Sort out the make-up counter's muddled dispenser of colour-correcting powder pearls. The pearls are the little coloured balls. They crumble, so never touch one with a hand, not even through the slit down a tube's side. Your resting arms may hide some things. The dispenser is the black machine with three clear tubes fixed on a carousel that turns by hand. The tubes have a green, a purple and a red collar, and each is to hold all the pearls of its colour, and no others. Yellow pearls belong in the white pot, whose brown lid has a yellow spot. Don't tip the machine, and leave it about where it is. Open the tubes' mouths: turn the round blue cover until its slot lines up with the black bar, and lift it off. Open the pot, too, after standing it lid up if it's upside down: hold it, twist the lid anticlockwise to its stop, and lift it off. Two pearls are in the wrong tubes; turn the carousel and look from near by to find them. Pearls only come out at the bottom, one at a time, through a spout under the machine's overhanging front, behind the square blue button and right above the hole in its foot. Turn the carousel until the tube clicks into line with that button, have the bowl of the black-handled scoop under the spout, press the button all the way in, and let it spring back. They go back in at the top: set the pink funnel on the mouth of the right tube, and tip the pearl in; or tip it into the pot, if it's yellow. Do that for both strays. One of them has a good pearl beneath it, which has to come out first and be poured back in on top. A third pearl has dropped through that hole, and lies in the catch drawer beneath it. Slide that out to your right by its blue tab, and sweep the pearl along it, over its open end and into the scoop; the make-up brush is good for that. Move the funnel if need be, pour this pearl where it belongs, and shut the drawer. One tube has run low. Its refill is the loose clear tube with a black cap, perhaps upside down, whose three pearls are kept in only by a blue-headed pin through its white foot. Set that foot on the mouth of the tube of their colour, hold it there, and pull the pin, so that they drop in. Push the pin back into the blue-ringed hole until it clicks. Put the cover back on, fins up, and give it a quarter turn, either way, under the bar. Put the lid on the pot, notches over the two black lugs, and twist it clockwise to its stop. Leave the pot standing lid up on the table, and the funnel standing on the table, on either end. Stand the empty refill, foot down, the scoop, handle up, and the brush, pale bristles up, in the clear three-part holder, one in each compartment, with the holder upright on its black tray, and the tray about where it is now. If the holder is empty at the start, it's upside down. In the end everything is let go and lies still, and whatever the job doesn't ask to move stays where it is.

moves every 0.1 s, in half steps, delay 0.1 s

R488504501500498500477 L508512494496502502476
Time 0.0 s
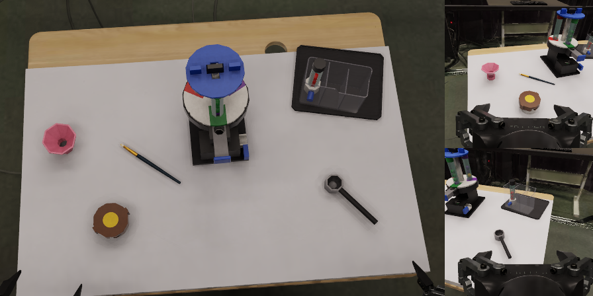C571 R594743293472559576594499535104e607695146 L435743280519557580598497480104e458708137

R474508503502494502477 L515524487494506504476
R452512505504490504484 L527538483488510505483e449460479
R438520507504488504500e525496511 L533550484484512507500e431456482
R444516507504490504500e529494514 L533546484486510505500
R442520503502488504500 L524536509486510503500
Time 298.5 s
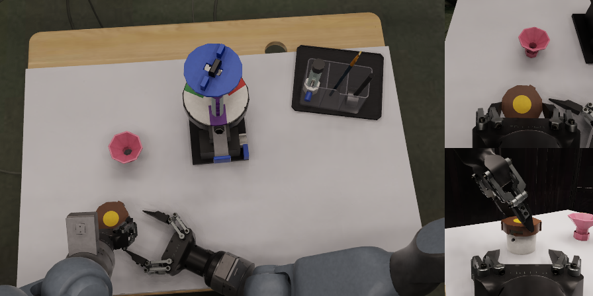C571 R459782306412522542543500590080e593706281 L451775310498586552600499506066e384668231

L500512500
L500514496
L500512498
L498512500
L500512500
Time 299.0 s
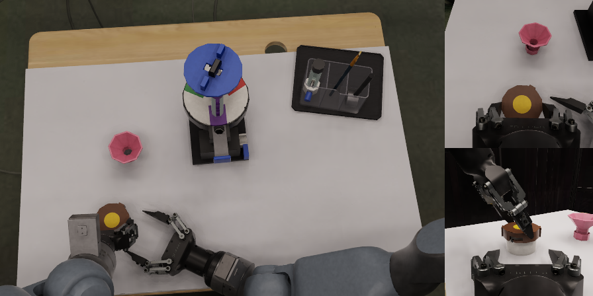C571 R459782306412522542543500590080e593706281 L451778310498586552600499506066e385669232

L498510498
L498506498
L498504498
L498504498
L498504498
L498504498
L498504496
L498504496
L498504498
R492502504 L498504496
R484504507 L498504496
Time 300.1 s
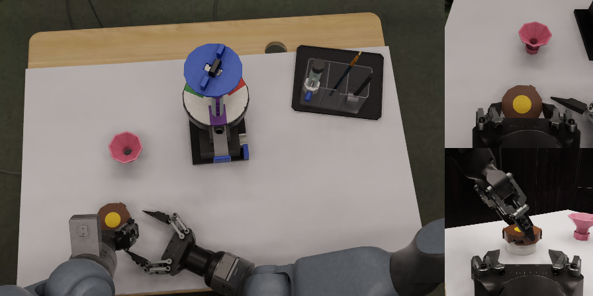C571 R458782306412522542543499590080e592706281 L451779310498585552600499506066e385669233

R479506511e491522485 L498504496
R481508511e495526480 L498504496
R483508509 L498504496
R485506509 L498504496
R488504507 L498504496
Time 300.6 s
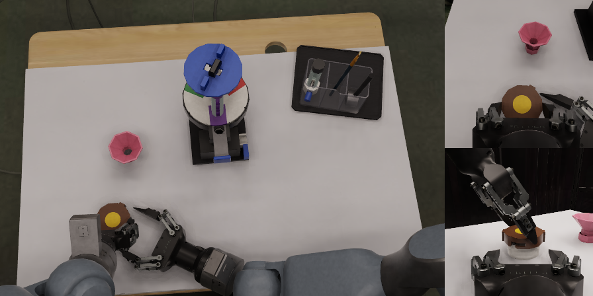C571 R453784308412522541542499591080e590710278 L451779310498585552600499506066e385669233

R496504506e503516486 L498504496
R494504504e503518482 L498504496
R496506506 L498504498
R492504508 L498504496
R490502505 L498504496
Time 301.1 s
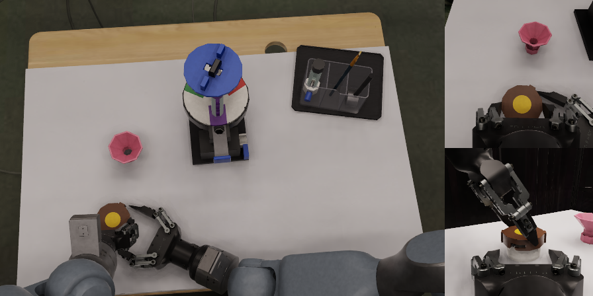C571 R451784309412522542543499591080e589712276 L451779310498585552600499506066e385669233

R496504504500500500460 L498504498
R500504502500502500460e503508490 L498504496
R502502500500502500460e505508490 L498504496
R502500498500500500460 L498504496
R502500500500500500460 L498504496
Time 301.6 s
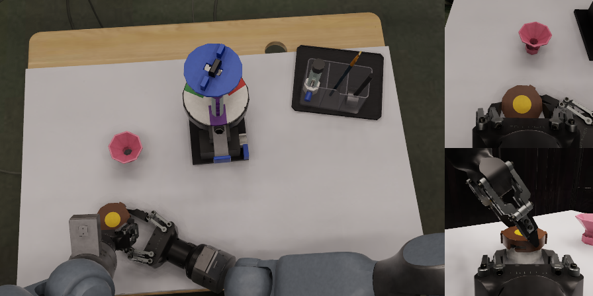C571 R450785310412522542543499590058e588714275 L451779310498585552600499506066e385669233

R500500500500500500460 L498504496
L498504496
L498504496
L498504496
L498504498
L498504498
L498504496
L498504496
L498504498
L498504498498506500490
L498504496498512500490
L498504496498520500490
L500504496498528500490
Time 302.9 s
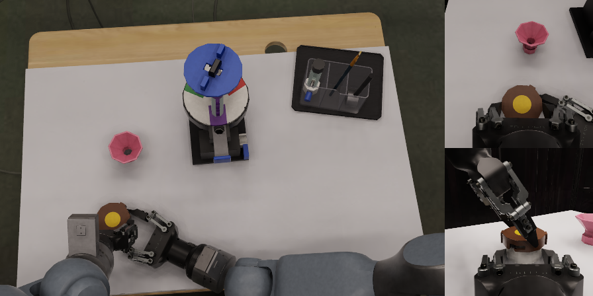C571 R450785310412522542543499590058e588714275 L452779310501585552600499499066e384668231

L498504496500528500490
L496504496500528500490
L496504496498526500490
L496504496498524500490
L496504498498522500490
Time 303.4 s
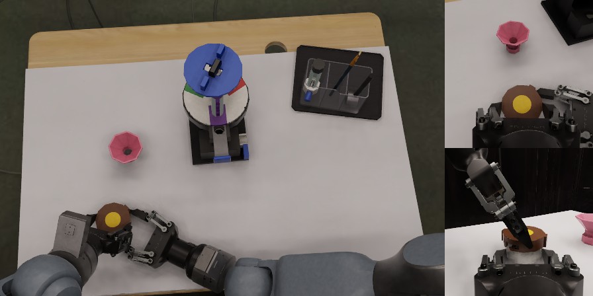C571 R450785310412522542543499590058e588714275 L452779310515585550596499473066e382664225

L496504498498518502490
L496504498500516502490
L496504496500516500490e497502486
L494504496498514500490
L494504498498512500490
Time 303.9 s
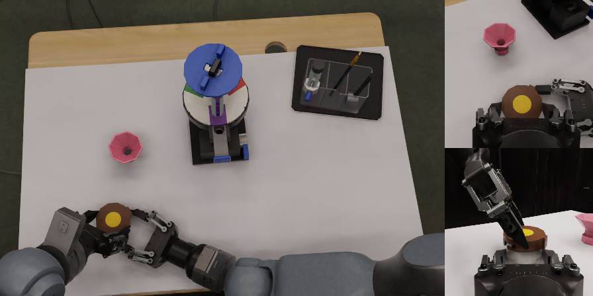C571 R450785310412522542543499590058e588714275 L452779310523585547590499457066e381663223

L494504498498514502490
L500500500500500500490
L500500500500500500490
L502498498
L500496498
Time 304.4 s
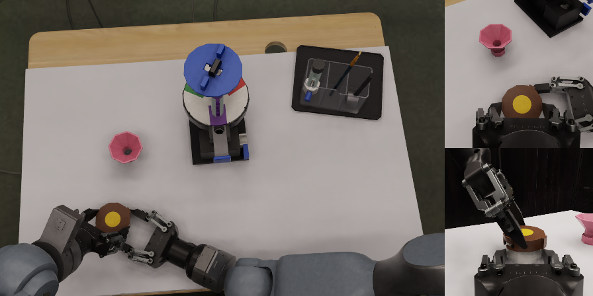C571 R450785310412522542543499590058e588714275 L452779310526585545588499452066e381663222

hold
hold
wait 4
R502502500500500500524 L502498500500500500515
R502502500500500500524 L502500500500500500515
R502502500500500500520 L502498502500500500513
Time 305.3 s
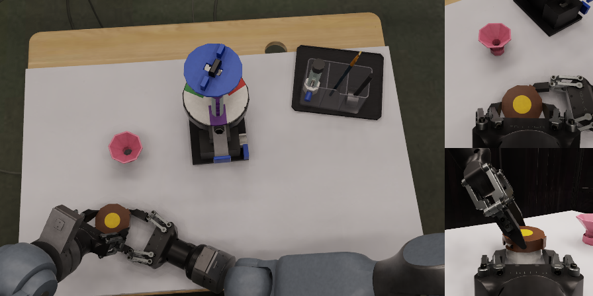C571 R450785310412522542543499590067e588714275 L452779309526586544587498451071e381662222

R502500500500500500506
L500498504
L502498504
L502498504
R506498494 L500490502
R515496491 L498484500
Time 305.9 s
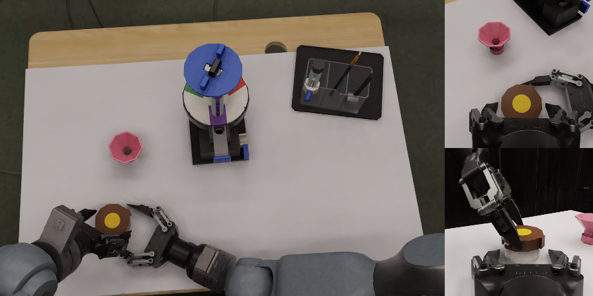C571 R450785310412522542543499590080e590713275 L452779309526586544587498451080e381662221

R533490484 L494466496
R545484476 L494452492
R552476473e563492481 L494446492
R550468469e565490479 L497446490
R546462472 L498460496
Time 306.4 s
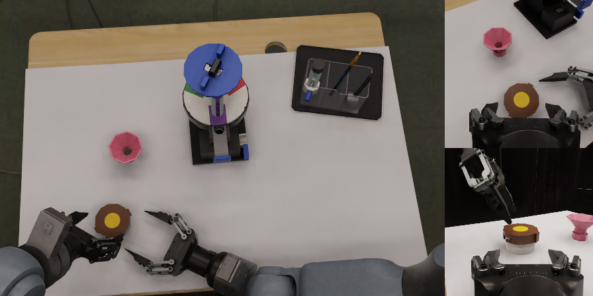C571 R461782305412522542543498590080e600711273 L450770306526586544588498452080e380659214

R535458476 L502476500
R525464481 L502486502
R519472485 L502492504
R517476487 L502494504
R517480491 L502496504
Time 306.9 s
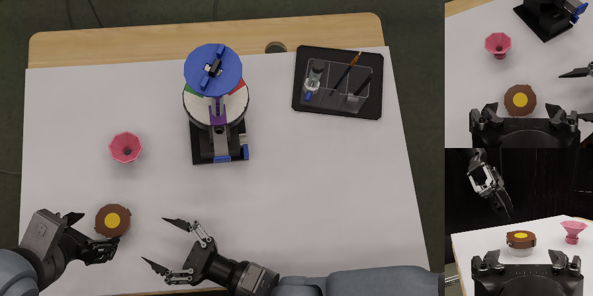C571 R470774301412522542543499590080e611706271 L450766305526586544587498451080e379657209

R513484491e521494489 L500496506
R510486493e519498489 L500496506
R506488494 L500496506
R502492496 L500496506
R502492496 L500496506
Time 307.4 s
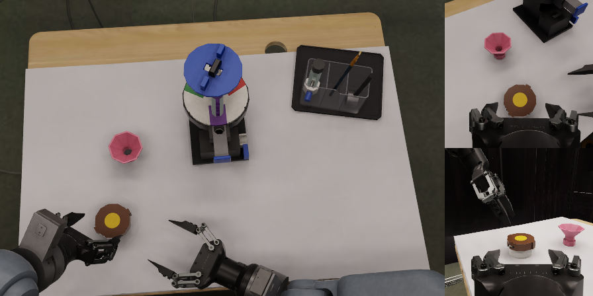C571 R473771299412522542543499590080e615705270 L450766305526586544587498451080e379657209

R506490496
R506490498
R506490498
R502494498
hold
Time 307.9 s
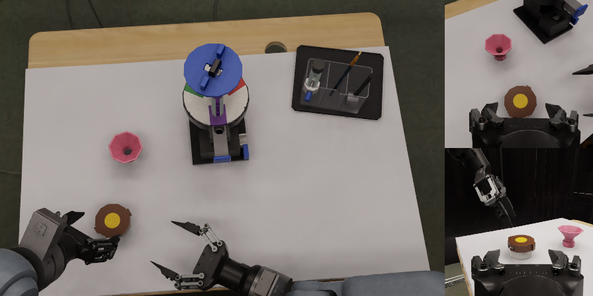C571 R474769298412522542543499590080e617704269 L450766305526586544587498451080e379657209

hold
hold
hold
hold
hold
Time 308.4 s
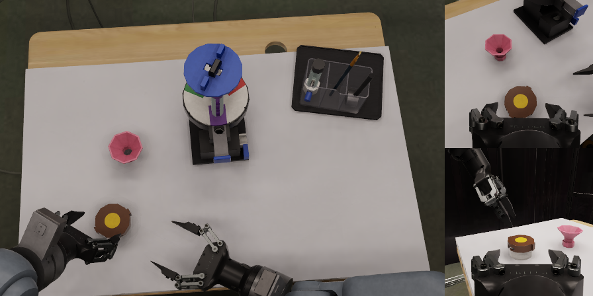C571 R474769298412522542543499590080e617703269 L450766305526586544587498451080e379657209

hold
hold
hold
hold
hold
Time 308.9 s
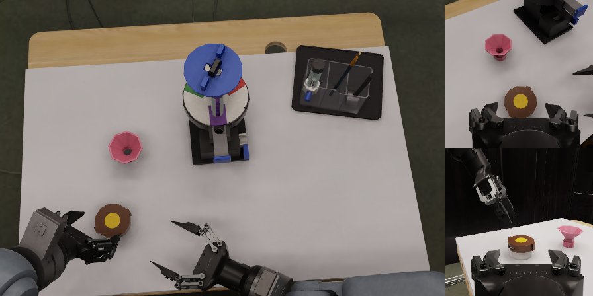C571 R474769298412522542543499590080e617703269 L450766305526586544587498451080e379657209

hold
hold
hold
hold
hold
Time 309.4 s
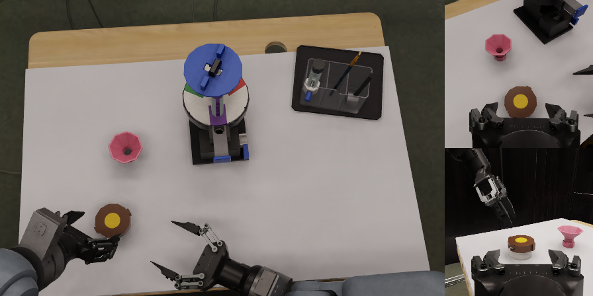C571 R474769298412522542543499590080e617703269 L450766305526586544587498451080e379657209

done
